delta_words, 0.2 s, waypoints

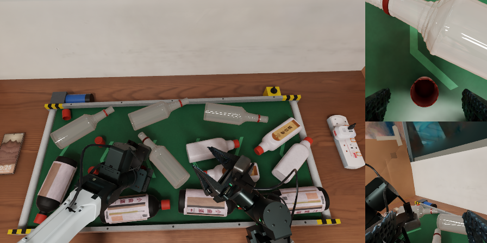R 42 562 198, -74 -26 62, 62 12 78, 65. L -153 754 235, 22 86 46, 92 -1 -40, 73. Camera 843, -2 88 48, 100 2 0

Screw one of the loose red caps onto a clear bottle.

R right 0 tipaway 0 close 1 L left 1 down 12 away 4 ccw 1 tipleft 1 open 1
